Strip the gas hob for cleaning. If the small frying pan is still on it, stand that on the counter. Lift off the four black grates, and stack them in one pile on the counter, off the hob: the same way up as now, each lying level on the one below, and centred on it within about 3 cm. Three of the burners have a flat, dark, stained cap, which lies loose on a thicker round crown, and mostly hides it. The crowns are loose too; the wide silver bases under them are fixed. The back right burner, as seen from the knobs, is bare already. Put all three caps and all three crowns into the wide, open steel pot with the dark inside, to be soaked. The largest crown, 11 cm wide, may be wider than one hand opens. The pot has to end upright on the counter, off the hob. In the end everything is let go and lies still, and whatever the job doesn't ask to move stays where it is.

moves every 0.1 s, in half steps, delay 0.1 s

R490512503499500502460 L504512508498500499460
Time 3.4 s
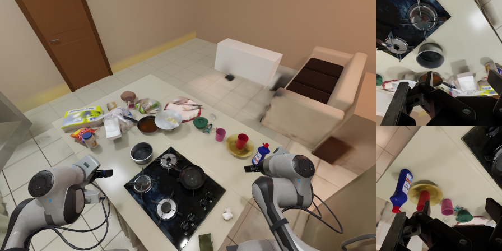C547 R591687357497589545400500491088e590643209 L401681348497586550400502491088e427644199

R482522504498500503460 L508522513497500500460
R454556511492504511460 L519554534493500500460
R427582521486506519460 L530580553488500499464
R397614528478510533472 L544612575480498497479
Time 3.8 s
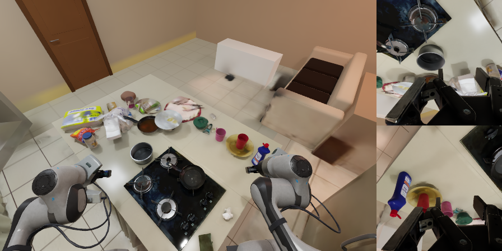C547 R588692357495590543400498492052e591641210 L402685350497587549400502491052e427641201

R379634535470514543481 L553634590472496497487
R374644538466518552491 L557646600465496496500
R373648540464522558500 L558652606462496497500
R377650541466526562500 L557650610459496494500
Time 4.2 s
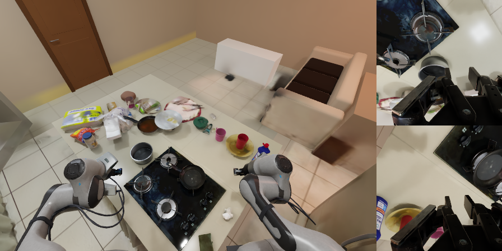C547 R571710360478592532403476499028e596632222 L408705359497593538400501491035e424629218

R379650542468530563500 L558646616459496494500
R387642538473528557500 L559644619459496494500
R398636536478524549500 L559646619461496496500
R419614532485518534500 L558638613466496495500
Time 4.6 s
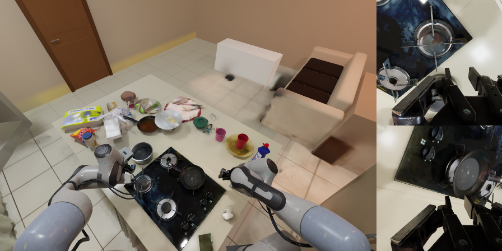C547 R552732365451584524418446518028e603621249 L416727372498598518400500490035e422617250

R433594533490514523500 L553630607471496496500
R452560534496510512500 L542606591478496496500
R468538533500506507500 L534586578484496498500
R484518528 L524556558490496500500
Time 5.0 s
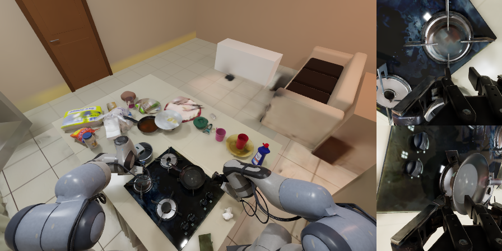C547 R542746367441578522428437528028e602618272 L423747385501600502401501489035e421619281

R492504521 L516532542494498501500
R496498515 L508510526
R494494511 L504496515
R494494508 L501490508
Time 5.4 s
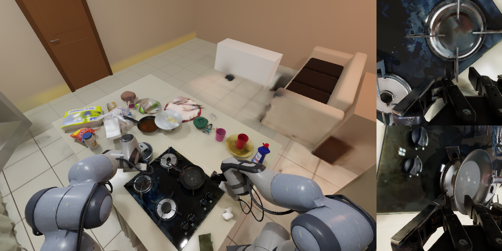C547 R541748369442578523428438530028e599617276 L426754390502600499401502489035e421623292

R494494508 L502490504
R492494507 L502492501
R495496504 L501494498
R496498502 L498496499
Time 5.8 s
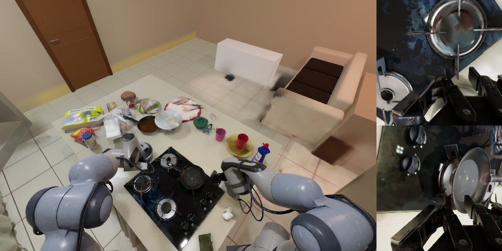C547 R541748370441577524428437529028e599617277 L426753391501600499401501488035e421623293

L497498498
L497498498
L497498498
hold
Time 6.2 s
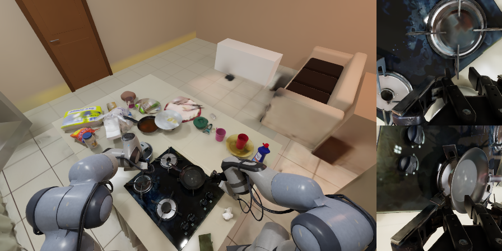C547 R541747370441577524429436528028e599617277 L426753391501600499401500488035e421623293

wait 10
R492510504 L498512499
R485518506 L496522499
R469540514 L492548501
R459560522 L489574504
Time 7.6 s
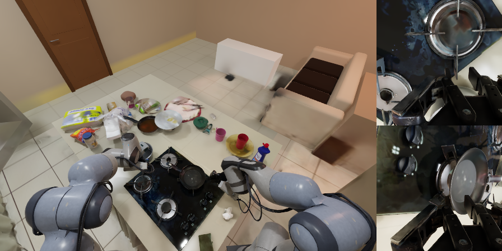C547 R539748370439576524430435529028e596617279 L426753391500600498401500488035e421623293

R458568523 L490588510
R464572525499498492500 L493594512
R473564522499498492500 L496582515
R480550517498500493500 L498566513
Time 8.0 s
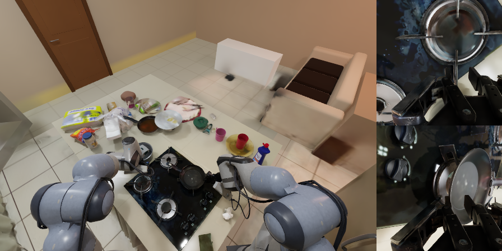C547 R532756373439575524430434528028e583618286 L425763390500600498401500488035e420625297

R484540511 L498548513
R484530508 L496536515
R483524502 L496526515
R484522501 L495520514
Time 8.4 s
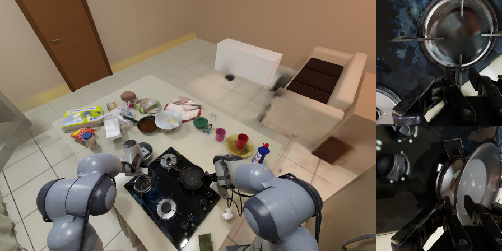C547 R530761375440576524429435528028e572620292 L425768390501600497401501488035e420627302

R490516497 L495518514
R495512494 L495516514
R499508492 L495516514
R499506492 L495516514
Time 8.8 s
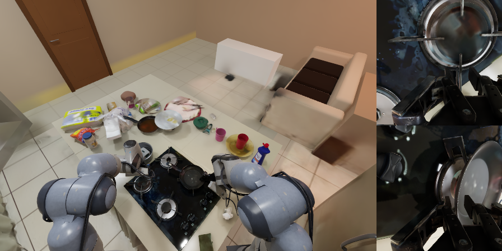C547 R528763376440576524429436528028e569621293 L425769390501600498401501488035e420627302

R499504492 L496516512502498501465
R499504492 L498512509502498501465
R499504492 L501508508502498501465
R502504491 L505502506502500501481
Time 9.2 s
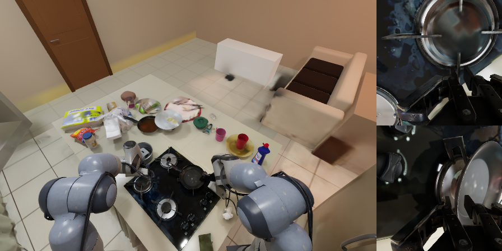C547 R528763376440576524429436528028e568621293 L424771391501600499401500488019e419628303

R503504492 L505498504
R503502492 L504498501
R504502495
R502500497
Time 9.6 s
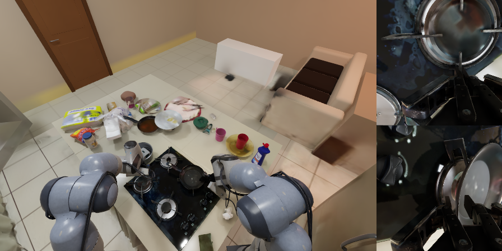C547 R528764375440577524429436528028e568621293 L424771392500600499401500488004e420629304

hold
hold
hold
R502498501501500498472
R502498501501500498472
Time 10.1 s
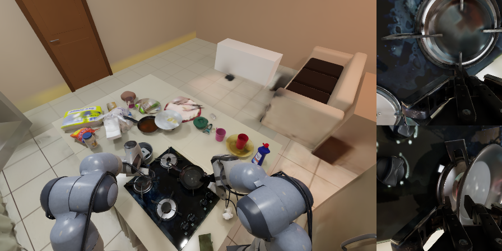C547 R528764375440577523429436529028e568621293 L424771392500600499401500488004e420629304

R502498501500500500473
R500496500500500500489
R502500497500500500494
R502500497500500500494
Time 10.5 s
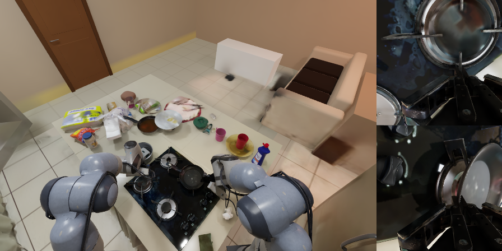C547 R528764375440577524429436529006e568621293 L424771392500600499401500488004e420629304

R502500497500500500494
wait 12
R500492500 L500488500
R500484500 L500480500
R500466500 L500464500
R500448500 L500454497
R509424512 L500422493
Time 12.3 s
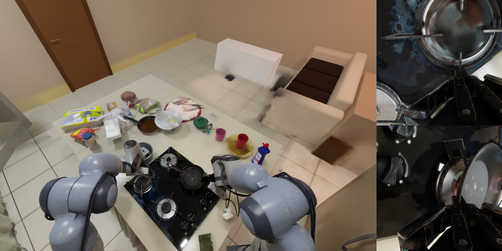C547 R529763375442577524428437528006e571620292 L424769393500600501401500488004e420628302

R510402527498502506495 L500396487
R525404564502508511495 L482378497
R542416591502512517495 L465370506
R561440613502514517495 L423410530495500496496
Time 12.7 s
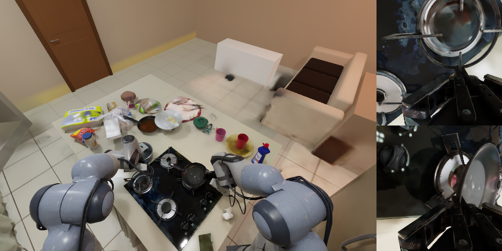C547 R533755378444579525426439529006e578618289 L423755394499600501401499488004e420624295

R569458629501514516495 L387452548494500495496
R570472637499514514495 L359496565494502495496
R571486643500514510495 L351524576492504494496
R569500644498512506495 L355538584492504491496
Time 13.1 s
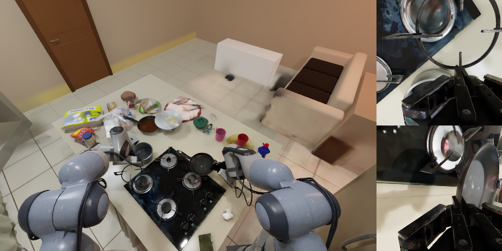C547 R546749393441574532433433533006e580619291 L407744399497600502401497486004e417623293

R567506645498510506495 L360542590492504491496
R555518631498508506495 L361540593492504491496
R544526618498508506495 L359538595494506491496
R525552594496506505495 L363534593494506491496
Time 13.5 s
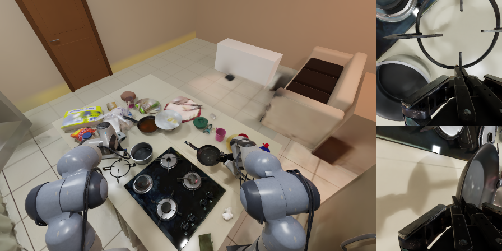C547 R558750409442573536436432536006e573624301 L384748410496600501401497485004e411630304

R509570574 L366534589494506491496
R494588555 L387542578494506491496
R488596543501496506495 L405552571496506489496
R485582536502496504495 L434574555497506490496
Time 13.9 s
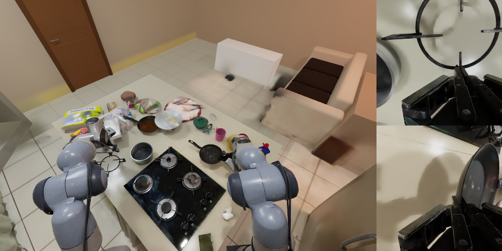C547 R562758415444574537438432540006e567630311 L365750419496600500401496485004e404639314

R486564535502496504495 L456592542497506490496
R486544535502496507495 L478592529497506490496
R484530535504496508495 L492586521497506490496
R485520534504496508495 L497570518500506490496
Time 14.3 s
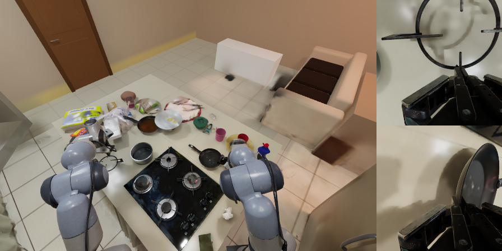C547 R562773415445575536437434541006e562638320 L356762425496600499401496485004e399649322

R486516532504496508495 L498558513502506491496
R484508531504496508495 L497546510502506491496
R486506529502496507495 L498540509500504493496
R485506526502496507495 L500530507500504493496
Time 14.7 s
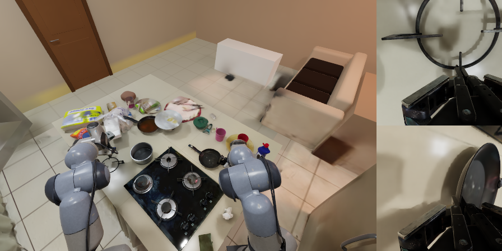C547 R562775416444574537437433540006e562640322 L356768426497600499401497486004e398653325

R486504525502496507495 L500524507500504493496
R486504525504496505495 L500520507500504493496
R486504525504496505495 L500516507499504492496
R488502523502496504521 L500516507499504492496
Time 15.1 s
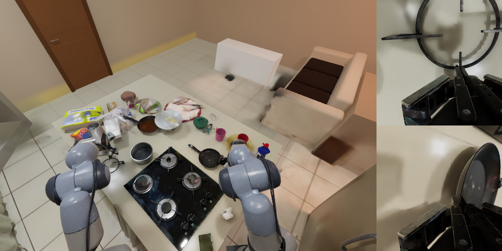C547 R562775417443573537438432539006e562641323 L356770426497600499401497486004e398654325

R492502517500496503521 L498516503500504493496
R498500509500498503521 L497512500499504494496
R503498502500500500510 L498506499
R508504493
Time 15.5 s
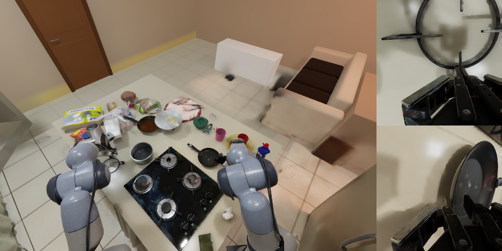C547 R560775420441572537439430537026e561643324 L356773427500600500401500487004e397656326

R503504492 L504496498
R503504492 L506498499
R502504491 L504498498
R502504491 L504498498
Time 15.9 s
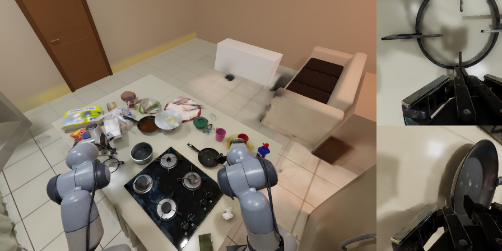C547 R560775420441572537439430537026e561643324 L356773427500600499401500488004e396657326

R502504491 L504498498
R502504491 L502498497
R502504491 L502498497500500500531
R500504493 L500498497500500500531
R500504493 L500498497500500500531
R499504494 L500498497500500500519
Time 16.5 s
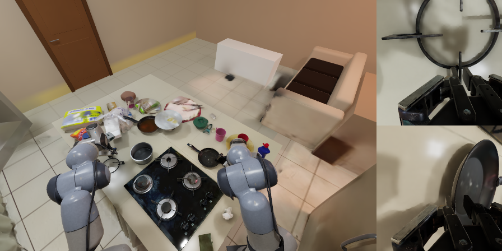C547 R560775420441572537439430537026e561643324 L356773427500600499401500488022e396657326

R499504494 L501498496500500500506
R499504494
R499504494
R499504494 L502500497
R499504494 L502502497
R499504494 L501502496
R499504494 L501502496
R499504494
R499504494
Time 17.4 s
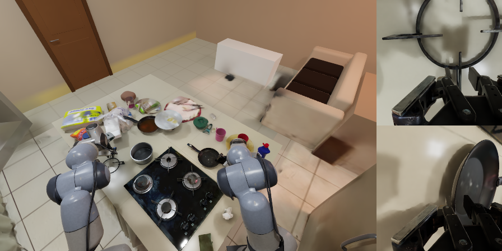C547 R560775420441572537438430537026e561643324 L356772427500600499401500488035e396657326

R499504494
R499504494
R499504494
R499504494
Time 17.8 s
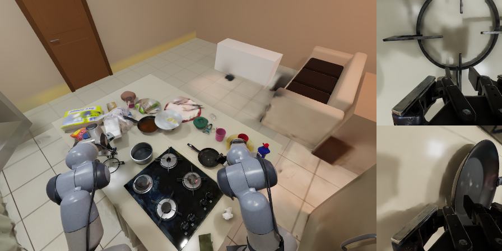C547 R560775420441572537438430537026e561643324 L356772427500600499401500488035e396656326

R499504494
R499504494
R499504494
R499504494
R499504494
R499504494
R499504494
R499504494
R504496491 L499486502
R511490488 L499472502
R524474478 L500448500
R536456472 L501428498
R542424467497496500500 L510398493
R544394468497492500500 L520374487
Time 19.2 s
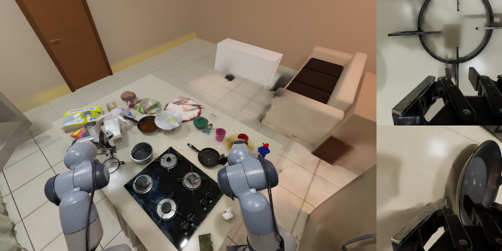C547 R563775418442573537438432538026e561642324 L356767428500600501401500488035e397654325

R528352473496466492509 L563386479
R514324475492442484509 L604406471
R502328461492424477509 L649450461
R502344451494416471500 L676484452493498502500
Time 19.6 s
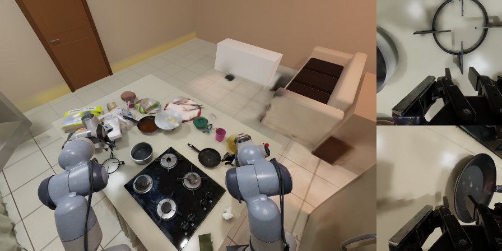C547 R571761411445581520424441529035e567633316 L364749427501600502401502490035e401644319

R507382433500410467500 L684502448495498504500
R514410421502408464500 L678508448496498505500
R519426414508406463500 L672508451498498506500
R521432411512404464500 L665504453498496506500
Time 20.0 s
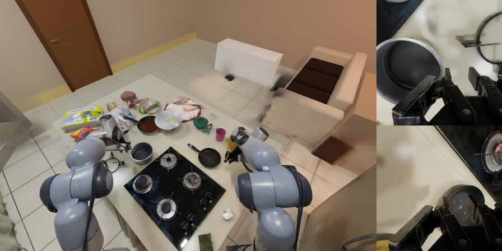C547 R573747400460591494409459491035e573625305 L394749422503600499400503492035e411636313

R522432407518404469500 L662500457501496506500
R522428404525402474500 L661500458501496506500
R523424400530404480500 L663500459501496506500
R519420394535404486500 L662500461501498506500
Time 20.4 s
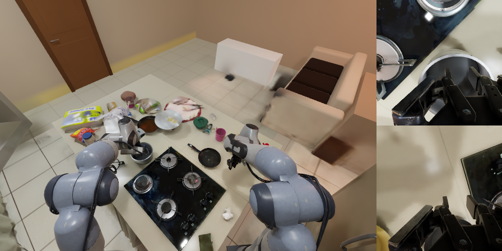C547 R579743386489598483418481446035e582620292 L421750415503600499400503493035e419632309

R511420401536418495500 L662500464501498506500
R509422412534432501500 L662500467501498506500
R512430437529454504500 L661500468502496507500
R517438460524470505500 L662500471502496507500
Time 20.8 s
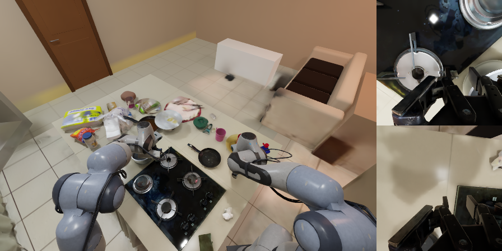C547 R581737370502600491446493416035e603618273 L449750409503600498400503495035e426630306

R520450487519482504500 L662502474504496505500
R520460503514490501500 L662502477502496504500
R520464513512494497500 L664506480502496504500
R521466518511496496500 L667508487502496504500
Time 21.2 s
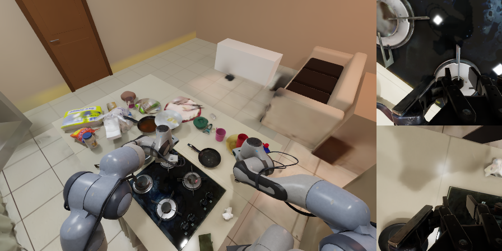C547 R580735364499600495453495412035e612620263 L472750403502600498400502497035e433630304

R521466518511498496500 L659510494502496504500
R523466520511498496500 L653514499501494506500
R521468518510500497500 L626514505499494504500
R513472512507500500500 L606514509498494506500
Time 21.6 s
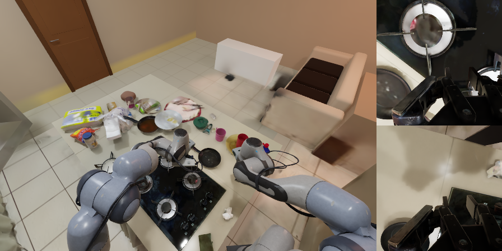C547 R582733365501600498455498411035e612620261 L500750396503600500400503498035e441633305

R507482508 L574512515498494506500
R502492501 L548510519498492506500
L526508522499492504500
R499504494 L512508521501492506500
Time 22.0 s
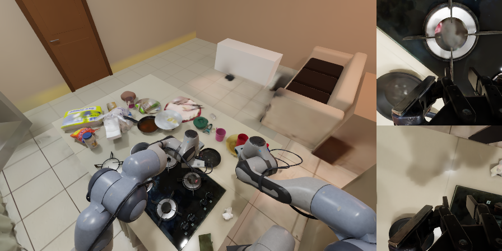C547 R583730367500600501454501411035e613621259 L512751395503600499400503498035e446636307

R499506494 L506506519501494506500
R499506494 L502506517500494507500
R499504494 L502506517500494507500
R500504497 L505506516501494506500
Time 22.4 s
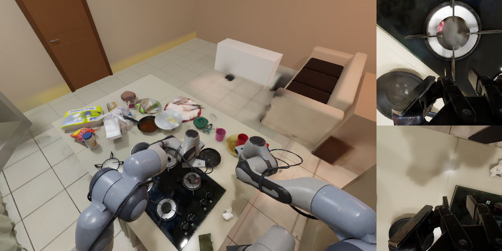C547 R583730367500600501455501411035e613621259 L512751395502600499400502498035e446637308

R498504499 L506506515499494504500
L506504512
L503502510
L500500507
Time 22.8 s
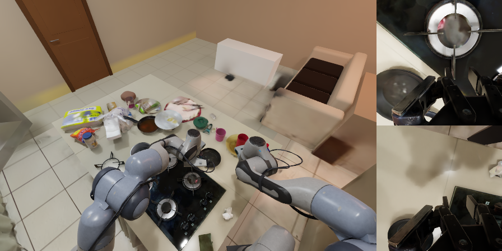C547 R583730366500600501455501411035e613621259 L513752397501600499400500496035e447638309

L496498502
L497498498
L496496495
L498496496
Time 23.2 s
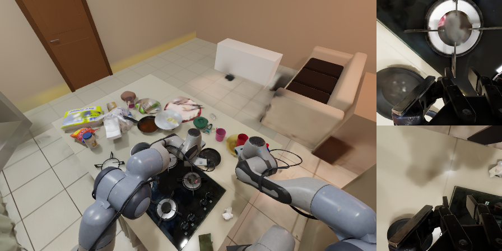C547 R583731366500600500455500411035e613621259 L513752398500600499400500495035e448639310

L496496495
L496496495
L496496495
L496496495
L496496495
L495508496
L495520496
L495550496
L497576500
L502590504
R499498504 L505596506
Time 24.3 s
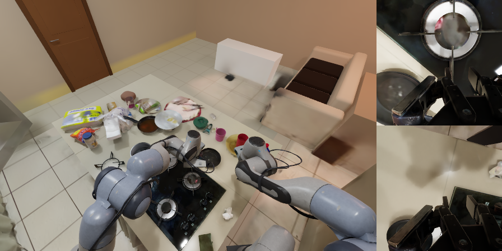C547 R583731366500600500455500411035e613621259 L512757397499600498400499495035e448640311

L508582509
L510566510
L509548512
L509536512
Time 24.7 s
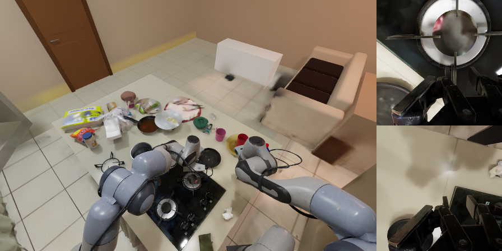C547 R583731366500600500455500411035e613621259 L512768396499600497400499495035e450644314

L509524512
L509518512
L509514512
L509514512
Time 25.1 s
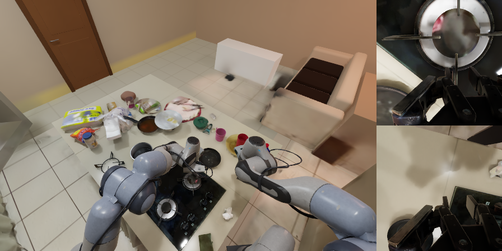C547 R583731366501600500455500411035e612621259 L512770396499600497400499495035e450645315

L507514510
L505510506
L504506505501502498465
L504500505501502498465
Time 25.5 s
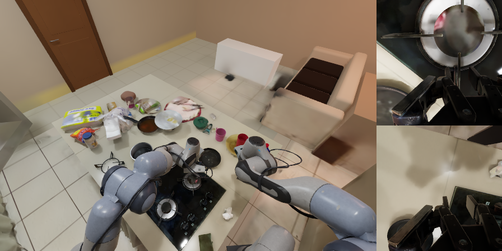C547 R583731366501600500455500411035e612621259 L512772397500600499400500495035e451646316

L502496504500502500466
L500496503500500500482
hold
hold
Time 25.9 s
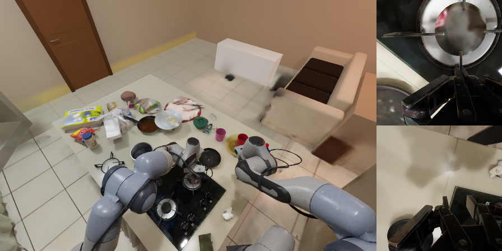C547 R583731366501600500455500411035e612621259 L513772398500600499400500495004e451646316

hold
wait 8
L498490499
L500480500
L501464498
